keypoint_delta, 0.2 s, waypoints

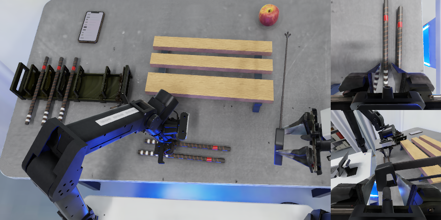R 229 698 217, -88 46 11, 24 24 94, 56. L -52 850 270, 29 96 -5, -13 -1 -99, 30. Camera 863, -8 91 41, 100 9 0

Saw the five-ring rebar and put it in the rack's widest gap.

R500501500510507539490489462 L500500500504501530496501470
